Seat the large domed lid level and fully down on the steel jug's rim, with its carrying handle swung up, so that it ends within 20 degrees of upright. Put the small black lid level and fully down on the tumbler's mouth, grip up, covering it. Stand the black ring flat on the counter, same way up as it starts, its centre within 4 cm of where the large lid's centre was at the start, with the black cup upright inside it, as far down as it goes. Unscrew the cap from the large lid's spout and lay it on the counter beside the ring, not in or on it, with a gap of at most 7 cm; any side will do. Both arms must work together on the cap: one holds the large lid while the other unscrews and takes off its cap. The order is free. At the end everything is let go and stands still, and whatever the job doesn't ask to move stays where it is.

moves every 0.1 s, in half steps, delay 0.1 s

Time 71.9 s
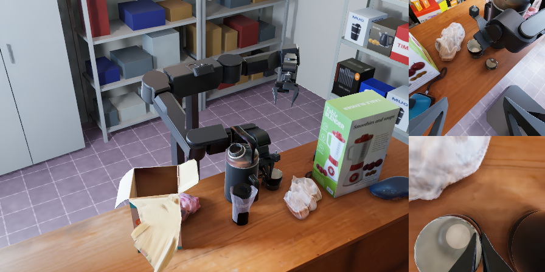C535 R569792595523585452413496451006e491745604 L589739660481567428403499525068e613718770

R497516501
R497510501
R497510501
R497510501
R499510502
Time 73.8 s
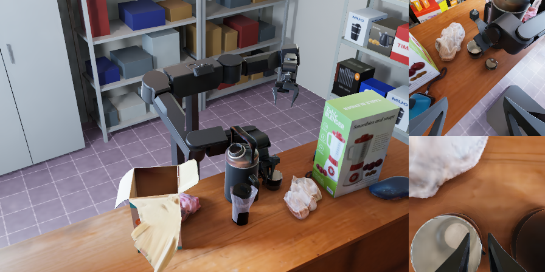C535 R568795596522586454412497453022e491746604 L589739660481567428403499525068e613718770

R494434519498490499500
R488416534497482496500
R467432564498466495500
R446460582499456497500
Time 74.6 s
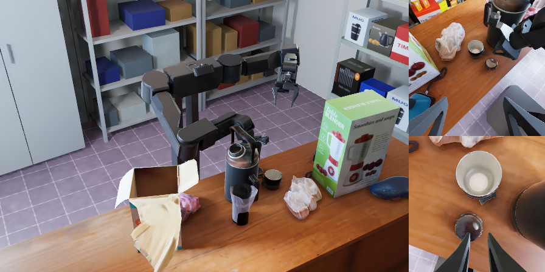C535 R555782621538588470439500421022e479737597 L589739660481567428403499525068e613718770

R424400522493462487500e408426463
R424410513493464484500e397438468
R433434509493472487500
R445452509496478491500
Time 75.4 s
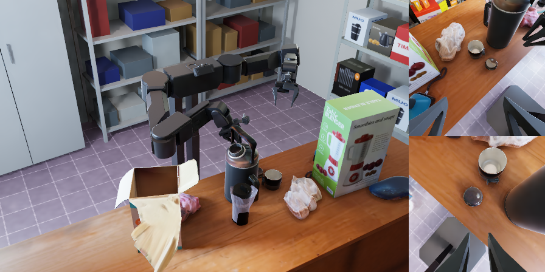C535 R539767625551584480463501407022e459729590 L589739660481567428403499525068e613718770

R495482502
R493482501
R494484499
R495490497
R499494497
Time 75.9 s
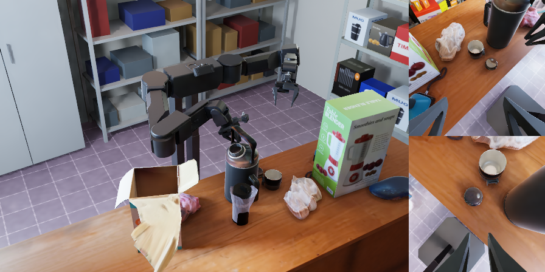C535 R538765626552583480464500407022e459727590 L589739660481567428403499525068e613718770

hold
hold
hold
hold
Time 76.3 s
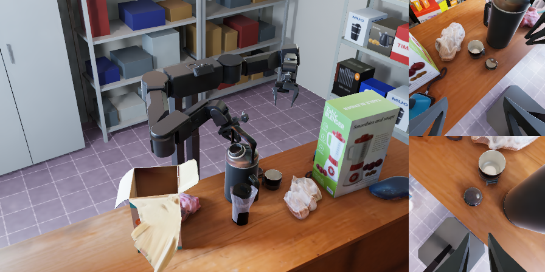C535 R538765626552583480464500407022e459727590 L589739660481567428403499525068e613718770

hold
hold
hold
hold
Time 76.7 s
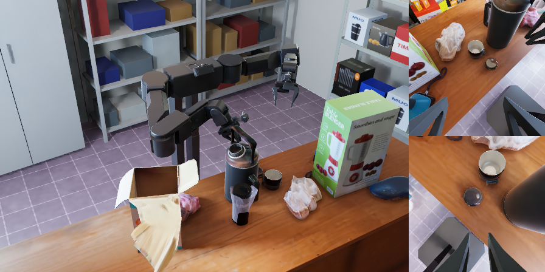C535 R538765626552583480464500407022e459727590 L589739660481567428403499525068e613718770

hold
hold
hold
hold
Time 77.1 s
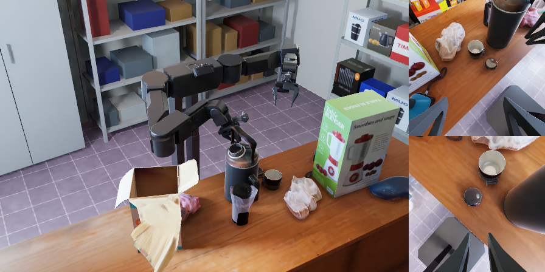C535 R538765626552583480464500407022e459727590 L589739660481567428403499525068e613718770

done
